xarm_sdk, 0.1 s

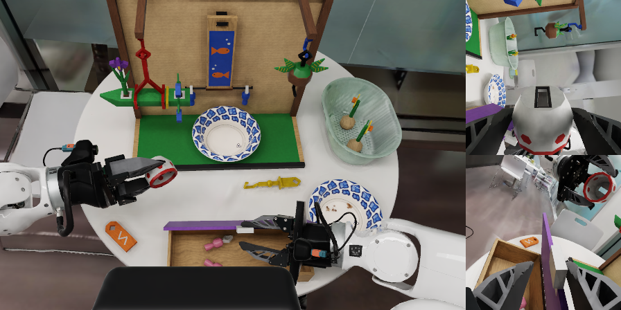R 254 -84 169, 28 93 -24, 84 -12 52, 26. L 345 69 254, 27 -96 -4, -8 -7 99, 52. Camera 3 -3 847, 53 -8 -84, -6 -100 6
right.set_servo_cartesian([254.3, -84.1, 168.6, 114.5, -55.0, 142.9])
right.set_gripper_position(315)
left.set_servo_cartesian([344.6, 69.4, 254.0, 92.5, -5.2, 15.5])
left.set_gripper_position(626)

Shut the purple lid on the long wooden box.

right.set_servo_cartesian([226.0, -83.2, 150.1, 111.6, -47.8, 147.2])
right.set_gripper_position(296)
left.set_servo_cartesian([344.7, 69.4, 253.8, 92.3, -5.3, 15.5])
left.set_gripper_position(122)
